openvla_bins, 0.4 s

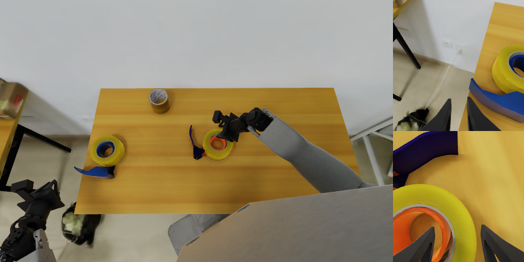R 102 1 842, -55 18 82, 28 -88 38, 49. L -501 184 672, -25 -52 82, 95 -29 11, 17. Base. Head -29 68. Camera 852, 0 -37 -93

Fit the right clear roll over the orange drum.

125 115 95 129 124 129 142 128 128 128 128 128 128 48 128 128 128 128 128
